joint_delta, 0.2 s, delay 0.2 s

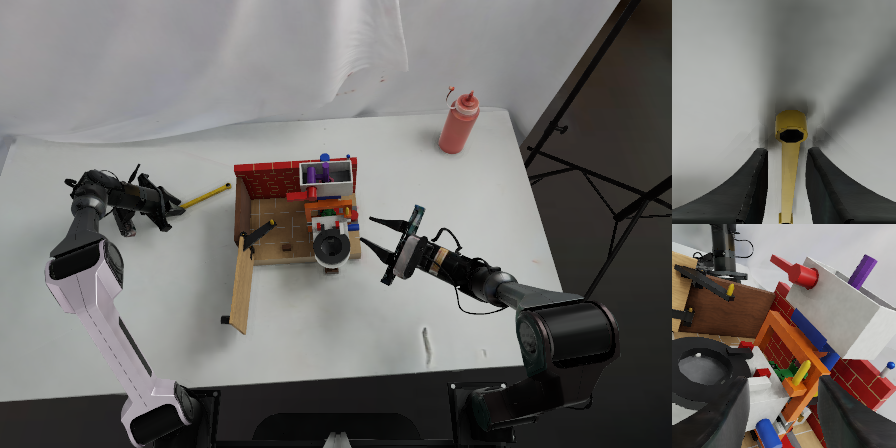R joints 10 98 -30 -55 -66 -6, 327 -84 191, 53 84 -13, 78 -43 45, 39. L joints 24 140 -105 -35 62 -78, 483 388 19, 25 -44 -86, 88 48 1, 21. Camera -7 -10 940, 42 0 -91, -3 -100 -1

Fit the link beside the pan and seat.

R500500500500500500501 L500503501499497502501
